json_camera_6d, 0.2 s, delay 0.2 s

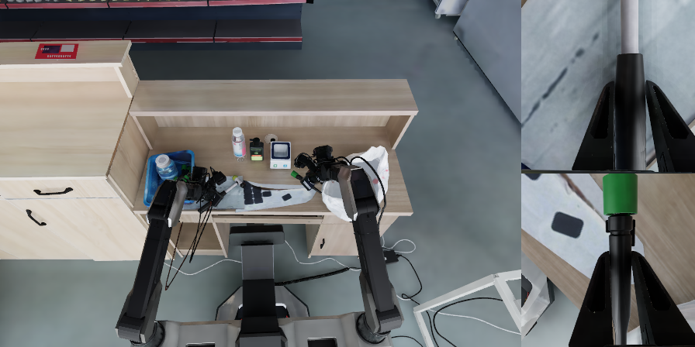R 178 25 1228, -37 16 92, 65 -66 37, 15. L -176 96 1293, 43 14 89, 68 61 -41, 23. Camera 1153, -2 -55 -83
{"right": {"position": [0.178, 0.025, 1.228], "rotation": [-0.668, -0.731, -0.142, 0.648, -0.664, 0.371], "gripper": 0.015}, "left": {"position": [-0.176, 0.096, 1.293], "rotation": [0.602, -0.780, -0.167, 0.676, 0.610, -0.414], "gripper": 0.023}}

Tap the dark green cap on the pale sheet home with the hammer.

{"right": {"position": [0.116, 0.070, 1.288], "rotation": [-0.740, -0.633, -0.227, 0.486, -0.737, 0.470], "gripper": 0.000}, "left": {"position": [-0.086, 0.087, 1.264], "rotation": [0.468, -0.884, -0.014, 0.841, 0.450, -0.302], "gripper": 0.000}}
